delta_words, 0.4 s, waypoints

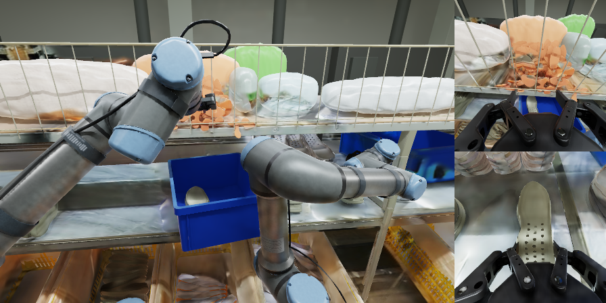R 531 549 925, -5 85 52, 100 1 8, 71. L -110 134 651, -12 41 90, 99 -5 16, 88. Camera 586, 0 36 93, 100 0 0

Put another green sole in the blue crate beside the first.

R right 1 up 27 near 10 tipaway 3 close 40 L tipaway 0
